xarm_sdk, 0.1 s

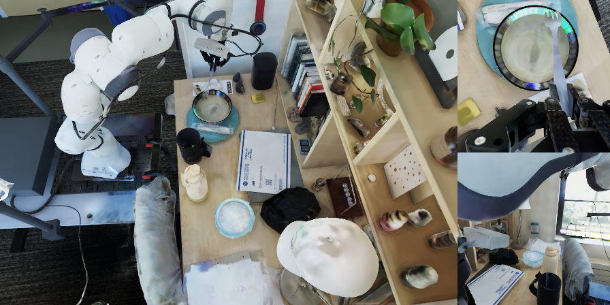R 489 288 283, -15 -11 -98, -90 44 9, 14. Camera 474 -630 1266, 4 45 -89, 100 -9 0
arm.set_servo_cartesian([489.0, 287.8, 283.3, 175.0, -9.2, -115.1])
arm.set_gripper_position(134)

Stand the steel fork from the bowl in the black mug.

arm.set_servo_cartesian([458.4, 229.7, 318.0, 178.9, -5.6, -114.7])
arm.set_gripper_position(3)
